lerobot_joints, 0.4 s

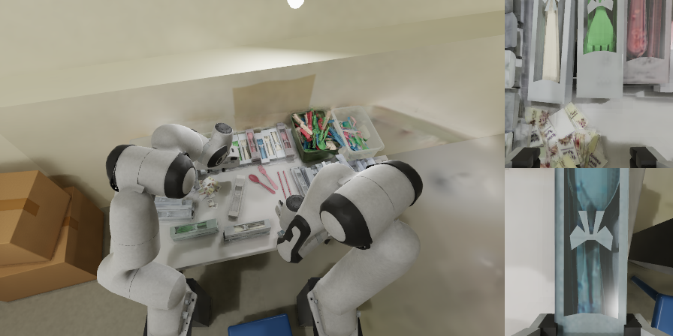R joints 31 3 1 -176 -4 179 149, 232 -152 55, 1 0 -100, -93 -38 -1, 37. L joints -18 27 1 -121 17 140 0, 529 163 80, -6 23 -97, 23 -95 -23, 62. Camera -164 -18 1148, 55 1 -84, -1 -100 -2
{"right_j1.pos": 30.8, "right_j2.pos": 2.9, "right_j3.pos": 1.2, "right_j4.pos": -176.0, "right_j5.pos": -4.0, "right_j6.pos": 179.3, "right_j7.pos": 148.9, "right_grip.pos": 48, "left_j1.pos": -18.2, "left_j2.pos": 26.8, "left_j3.pos": 1.1, "left_j4.pos": -121.4, "left_j5.pos": 17.3, "left_j6.pos": 139.9, "left_j7.pos": 0.1, "left_grip.pos": 80}

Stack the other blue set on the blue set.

{"right_j1.pos": 32.1, "right_j2.pos": 5.8, "right_j3.pos": -0.3, "right_j4.pos": -173.5, "right_j5.pos": -4.3, "right_j6.pos": 179.5, "right_j7.pos": 149.3, "right_grip.pos": 0, "left_j1.pos": -18.1, "left_j2.pos": 28.2, "left_j3.pos": 1.1, "left_j4.pos": -120.4, "left_j5.pos": 17.2, "left_j6.pos": 140.6, "left_j7.pos": 0.8, "left_grip.pos": 80}
